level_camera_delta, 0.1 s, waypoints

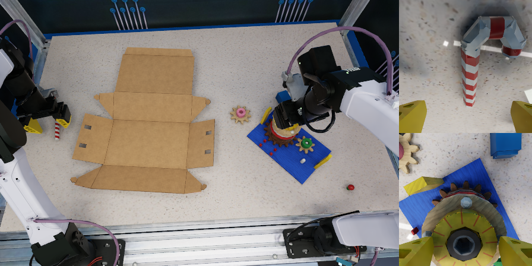R 245 596 325, -6 96 26, 96 -2 28, 54. L -456 663 333, 8 95 -31, 97 0 24, 71. Camera 696, -1 91 42, 100 1 0

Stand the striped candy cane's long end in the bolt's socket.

R500500500499501499501 L500513502501500501489
